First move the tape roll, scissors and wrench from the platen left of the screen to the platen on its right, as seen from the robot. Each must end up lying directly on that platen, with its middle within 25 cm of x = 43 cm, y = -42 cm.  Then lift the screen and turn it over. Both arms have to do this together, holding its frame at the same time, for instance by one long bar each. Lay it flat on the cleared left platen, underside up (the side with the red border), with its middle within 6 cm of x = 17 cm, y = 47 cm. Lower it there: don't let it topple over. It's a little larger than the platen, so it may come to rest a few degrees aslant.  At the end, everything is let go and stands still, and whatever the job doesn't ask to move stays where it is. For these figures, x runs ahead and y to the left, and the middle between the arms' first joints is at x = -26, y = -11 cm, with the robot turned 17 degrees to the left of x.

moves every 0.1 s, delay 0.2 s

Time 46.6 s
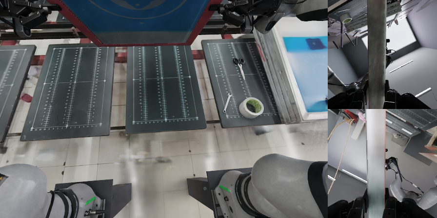C567 R536563364400501492508538408028e594513264 L432562357600501508493463593028e394517249

R486483502472502499490 L483484500472499497490
R486495503473502499490 L482496500473499497490
R485502504473502498490 L481503501473499497490
R484514504472502498490 L481515501472500497490
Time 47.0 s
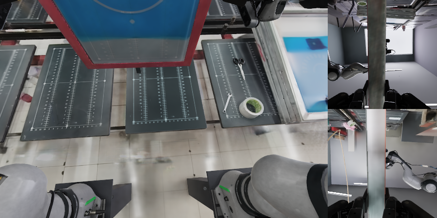C567 R529556363400501492508490401028e590511260 L425556357600501507492511599028e393517249

R484521504472502498490 L480522502472500497490
R484533503473502499490 L480534501472500497490
R484540504473502499490 L481540500473499497490
R484550504473502499490 L481550500473499497490
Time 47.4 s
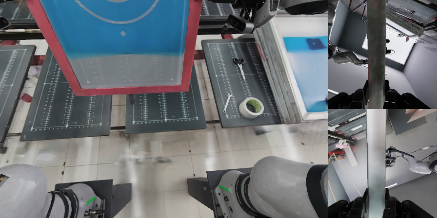C567 R522565363400502492506453412028e590512263 L418565357600501507494548588028e388520251

R484555505472501498490 L480556500472499497490
R483562504473501498490 L479563500473500498490
R482564504475501498490 L478565500475500498490
R481565503477502499490 L478564499477500498490
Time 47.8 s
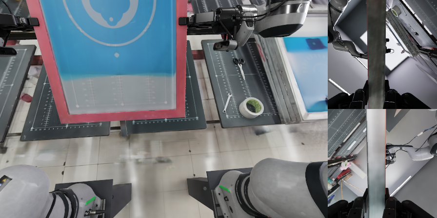C567 R514592362400501492504417444028e593518275 L409592356600501507495583556028e378531257

R481564503478501498490 L477564499478500498490
R479563504479501498490 L475563499478500498490
R477562504480501498490 L473563499479500498490
R472561502481501499490 L469561498480500498490
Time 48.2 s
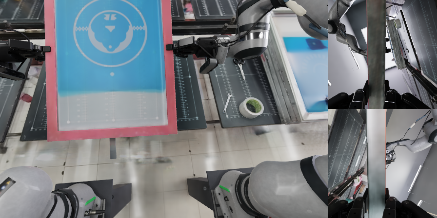C567 R506616361400501492502404471028e594528288 L401616355600501507497596528028e369544264

R469560502482501499490 L465559497481500498490
R460544501488501499490 L457543495487500498490
R454528499493501499490 L450528493493501498490
R453512497 L449512491497501499490
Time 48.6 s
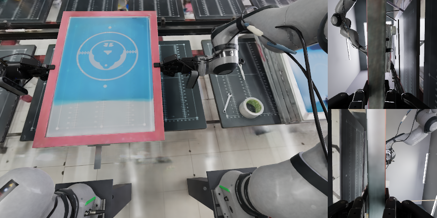C567 R492640360400500491500400497028e591541301 L387641354600501508499600502028e362562269

R457509497 L454508491
R467508501502501492514 L466507494500501508514
R470507504502502483512 L473505498499501516512
R467501505502502477523 L475503500498501523523
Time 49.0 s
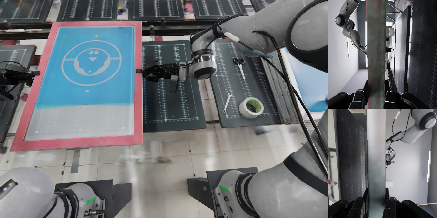C567 R471645357401508491492400499032e580543302 L367645352599507507493600499031e359572270

R463499503502501476517 L473501498498500524517
R462505502502501477521 L474509495498499523520
R463509506502501477512 L475511496499499522512
R465508506502501479514 L478510497499501521515
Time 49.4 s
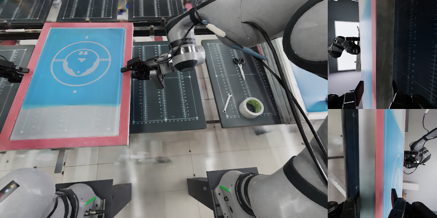C567 R456645357408538492462408497052e568537296 L357645352592538507462592497052e362563270

R468509506502501479505 L477511497498501521506
R474509506502500482500 L480511496498500517500
R478510507501500484500 L480512496499500515500
R482509508501501487500 L484510495499500512500
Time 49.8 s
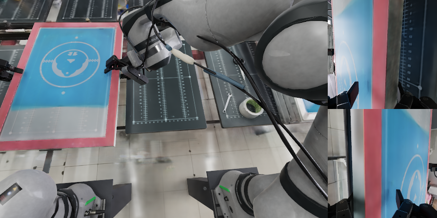C567 R441648356425566494434425494067e552537289 L346648353575566505434575495067e368552271

R485508508501501489500 L486509496499500511500
R488507511501501494500 L489509501499500506500
R489506514e470513487 L490511504
R495513518501500501484 L492518507499501498483
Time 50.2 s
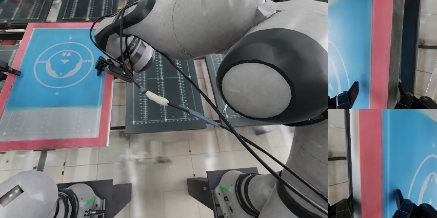C567 R435652357434575494425434494067e541540286 L340651354565575505425566494067e370551272

R501520517500500501484 L495522506499501498483
R502524515501500501484 L496525505499500499486
R499526512 L497526504500500500493
R498527511e488521505 L496527504500500500494
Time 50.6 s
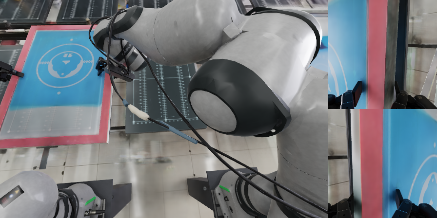C567 R434660362434575494425434494065e535547286 L339660357567574505426567494056e368559275

R500526510e488521503 L497527504500501500494
R500520511 L498522504
R500517511 L498518503
R500513511 L498514503
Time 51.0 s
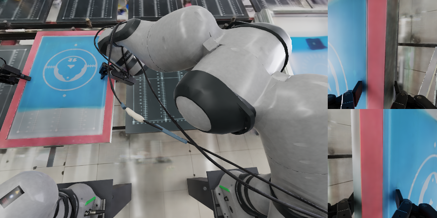C567 R434670364434575494425434494065e532553288 L338670359567574505426567495056e367566277

R501512510 L499513502
R501508508 L499510501
R501506507 L498508499
R501503506e494505497 L498504499
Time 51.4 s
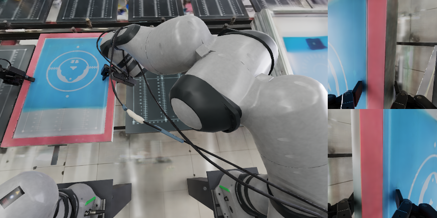C567 R434674366434575494425434494065e531557289 L338674361567574505426567494056e366571278

R501502505e495503497 L499503498
R501501504 L499502497
R501501504 L499503496
R502501504 L500503497
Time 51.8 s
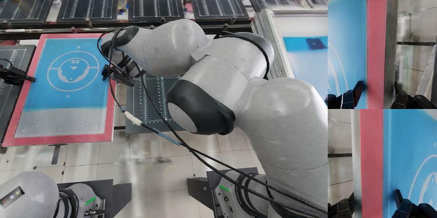C567 R434674366434575494426433494065e530558289 L338674361567574505426567495056e366572278

R502501504 L500503497
R501501504 L499502497
R501500504 L499502497
R501500503 L499501498
R501500502 L499501498
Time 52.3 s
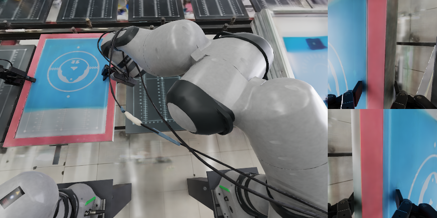C567 R434675366434575494426433493065e530558289 L338675361567574505426567494056e366572279

R501500502 L499501498
R501499502 L499501498
R501499502
R501499502
hold
